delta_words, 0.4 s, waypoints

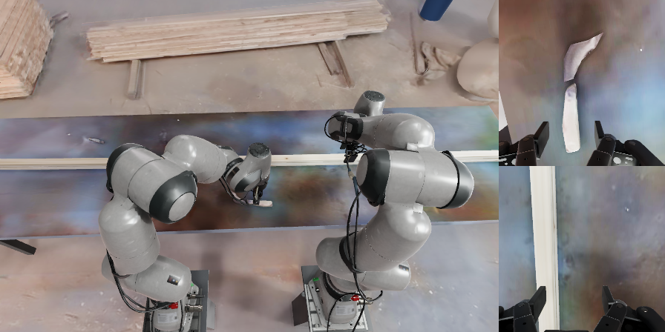R 416 1012 696, 0 100 0, 2 0 -100, 70. L 33 1101 541, 0 100 1, 11 -1 99, 58. Camera 1178, 0 85 53, 100 0 0

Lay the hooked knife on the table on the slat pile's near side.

R right 0 open 1 L left 5 up 51 near 6 tipnear 1 cw 1 open 1
